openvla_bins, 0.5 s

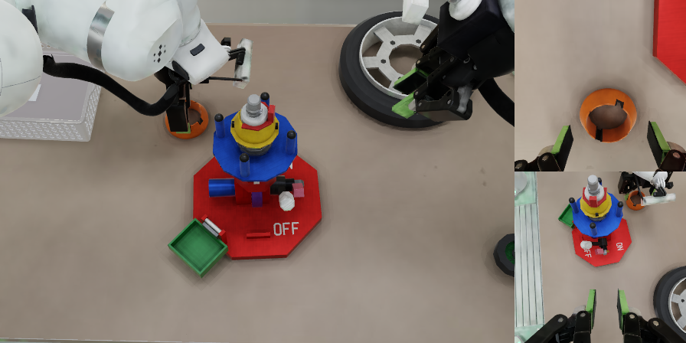R 171 -87 684, -48 34 81, 18 -86 47, 25. L -122 -102 996, 1 49 87, 2 87 -49, 82. Camera 861, -1 -47 -88

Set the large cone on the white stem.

128 128 128 128 128 128 79 128 135 141 130 130 127 255
